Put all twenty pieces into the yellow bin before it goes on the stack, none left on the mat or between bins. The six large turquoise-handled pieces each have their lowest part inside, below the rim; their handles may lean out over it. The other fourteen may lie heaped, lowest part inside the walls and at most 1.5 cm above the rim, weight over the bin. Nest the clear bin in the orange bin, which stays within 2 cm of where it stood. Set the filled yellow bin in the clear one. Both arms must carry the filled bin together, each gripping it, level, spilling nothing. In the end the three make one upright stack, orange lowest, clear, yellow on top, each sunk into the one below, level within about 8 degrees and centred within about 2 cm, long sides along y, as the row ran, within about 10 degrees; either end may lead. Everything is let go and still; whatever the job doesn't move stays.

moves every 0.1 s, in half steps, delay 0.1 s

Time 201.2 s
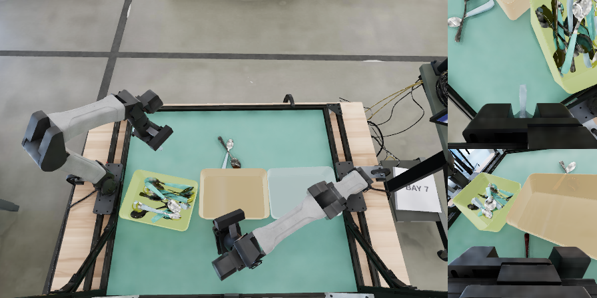C565 R490747277458573554589522540037 L423732363516598490440501420008

R499552513504500490500 L505496433503472511492
R499550513504500490500 L509496435505470510492
R500548514504500490500 L512496437503468508492
R503550514505500489500 L518496440504468507492
R503550514505500489500 L524494443504468504492
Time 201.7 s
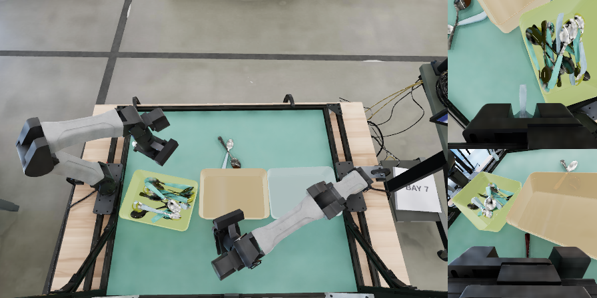C565 R490748277458573554589522540037 L426731348513599492448499415008

R503544511504500490500 L524496443504468504492
R502528507501500493500 L525494444504468501492
R499504499 L525494441504468498492
R497496497 L525494441504468496492
R497496497 L522496438504468496492
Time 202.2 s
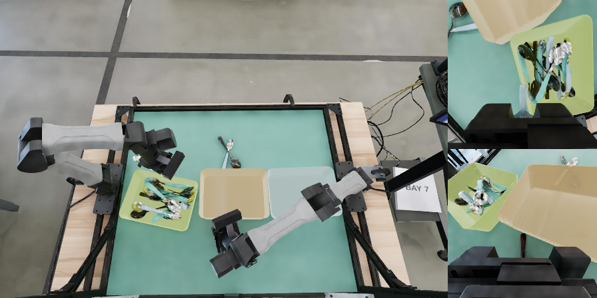C565 R491754279461574556590517540037 L431730335513599493457499409008

L518498437503468497492
L512504437501470496492
L508508436501470496492
L502518436500472497492
L498526438500472497492
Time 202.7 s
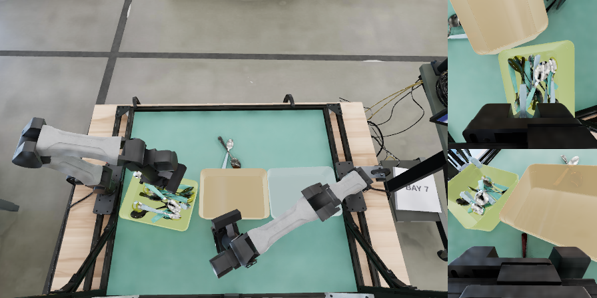C565 R490754279461574555590517540037 L433731320517598494467500406008

L497520462500476500492
L496524472500480500492
L499528477501482499492
L496534475503486500492
L497524486504488501492
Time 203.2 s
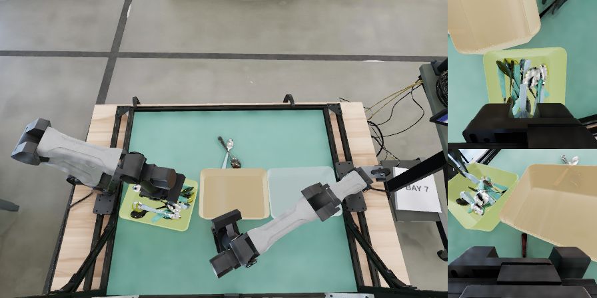C565 R490754279461574555590517540037 L432736312518598493474498403008

L501522493504490501492
L504526496504492501492
L503528497504494501492
L499528499504494504492
L500528500506496505492
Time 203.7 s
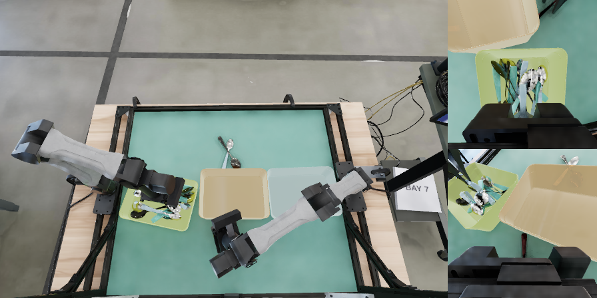C565 R490754279461574555590517540037 L432740310520598493477498403008

L501528499504496504492
L501528499504496504492
L497522500504496504492
L497518500506496505492
L496514502506496505492
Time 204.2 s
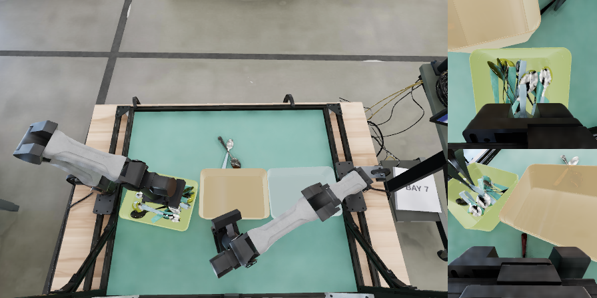C565 R490754279461574555590517540037 L433742310521598494477498403008

L497514503506496505492
L497512503504496504492
L497512503504496504492
L497510503504496504492
L499508504
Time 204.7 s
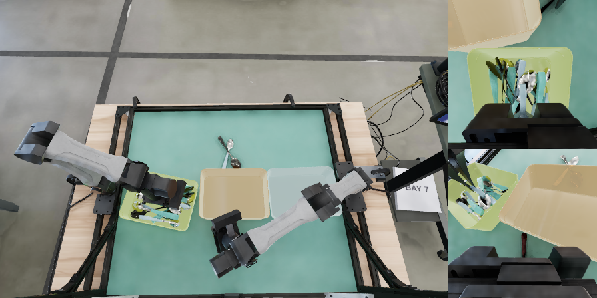C565 R490754279461574555590517540037 L433743309519598494478499403008

L497504506
L499502504
L499502504
L499502504
hold
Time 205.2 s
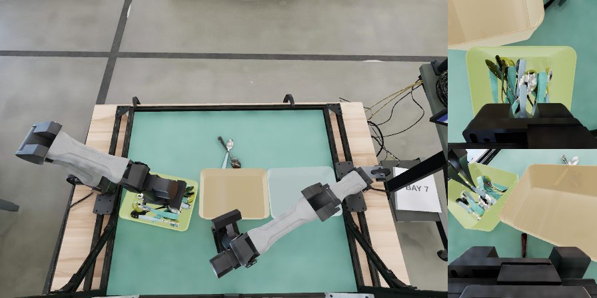C565 R490754279461574555590517540037 L433744310519598496479500402008

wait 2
R500504500500500500463 L500500503501502501529
R500508500500500500463 L500500503501502501529
R500508500500500500479 L512478517500502500524
R500508500 L525450526496504499500
R500508500 L543432530494508495500
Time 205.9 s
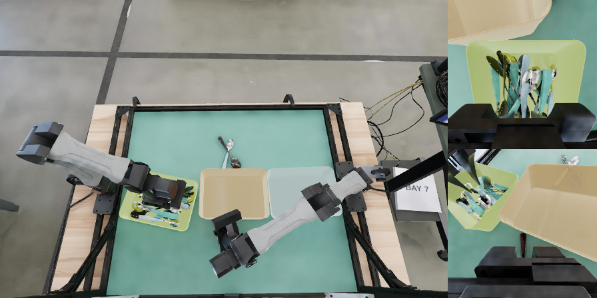C565 R490754279461574555590517540004 L430743314513599500480502402036

R500508500 L569428529491516489500
R500508500 L570436530488522492500
R500480500 L566452535486528495500
R501452501 L565458536484532493500
R500428500 L568464536483536492500
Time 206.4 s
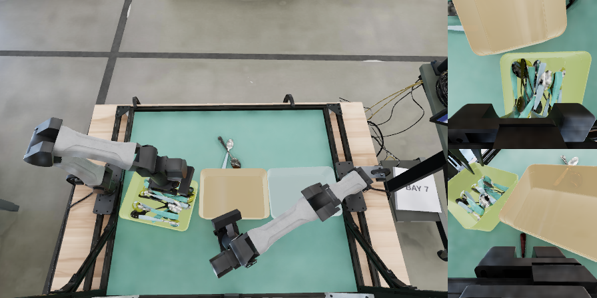C565 R491753279462574556590516540004 L438735323511599498475501403036

R493414496 L571468539481538491500
R491410495497500506496 L572474540480540489500
R491414495497500506496 L571478542480542489500
R493446496 L573482542478544485500
R494478497 L573486542478544482500
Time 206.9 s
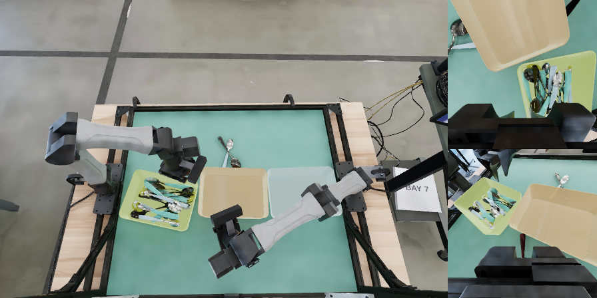C565 R490736279462574555590517540004 L448734335508599488457493410036

L574488544478544479500
R503504503 L572490543480542478500
L575490543479542475500
R501494501 L576490544479542472500
R501494501 L576490547479540470500
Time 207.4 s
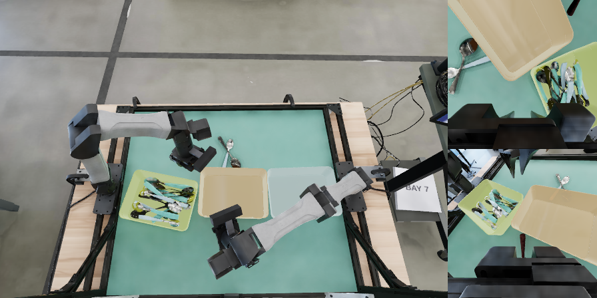C565 R490736279462574555590516540004 L457736346508597477439487422036

R499494501 L576490547479540467500
R497496500 L576488547481538465500
R497496500 L578488546482536464500
L578488549483534462500
L578488549486532462500
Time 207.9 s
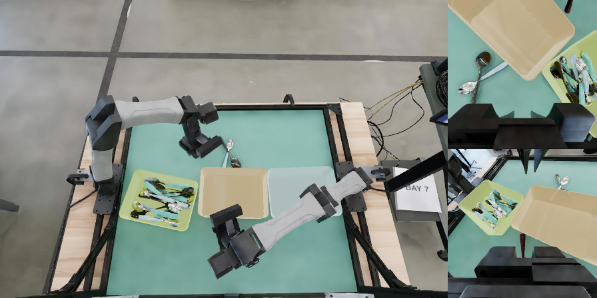C565 R490735279461574555590517540004 L467739357514593465424488437036

L577490550487530461500
R501504501 L577490550489528462500
L575490551489524462500
L577490553492522462500
L560484535493516469500
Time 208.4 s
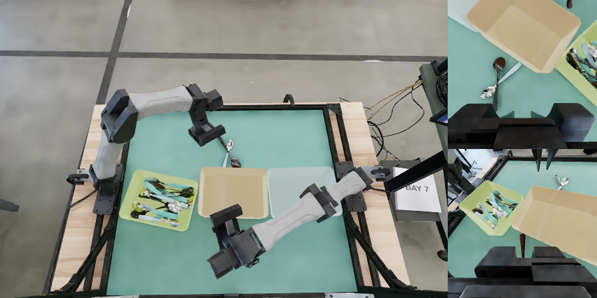C565 R490736279461574555590517540004 L477742368522588458415497448036

L556484531495514473500
L553484528495510476500
L555486535495508476500
L542486526495506482500
L539486523497504483500
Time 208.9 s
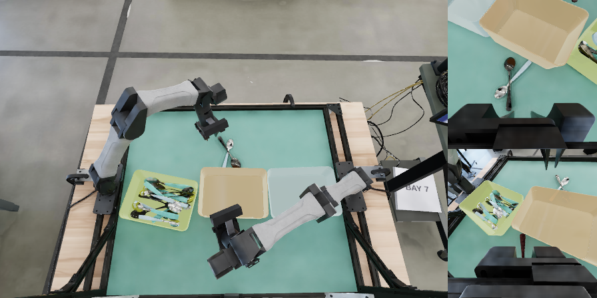C565 R490736279461574555590517540004 L482743373525586456412502453036

L537486519497504483500
L537486519495502485500
L535486519495502487500
L533486520497500486500
L535486519497500486500
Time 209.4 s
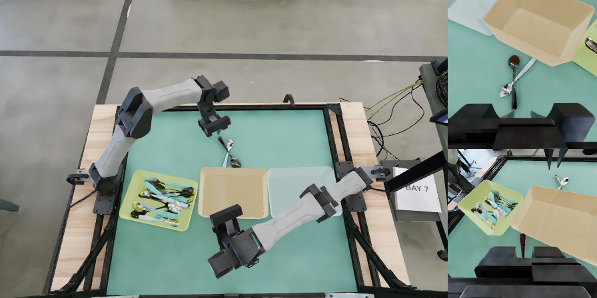C565 R490736279462574556590516540004 L485744376526586455411502454036

L533486520497500486500
L530486515497500486500
L526484511497500486500
L523482508495500487500
L524480506495502487500
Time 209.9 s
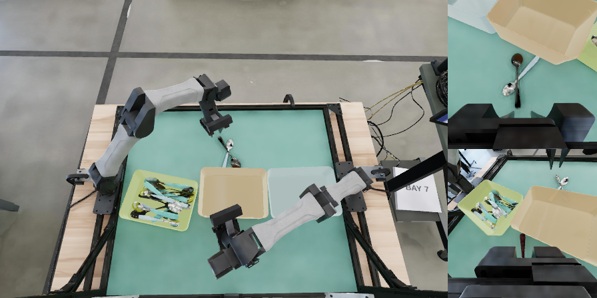C565 R490736279462574556590516540004 L486745378526586456411503454036

L524480506497500486500
L523482505497500486500
L516484504497500489500
L514486505500500492500
L510490504
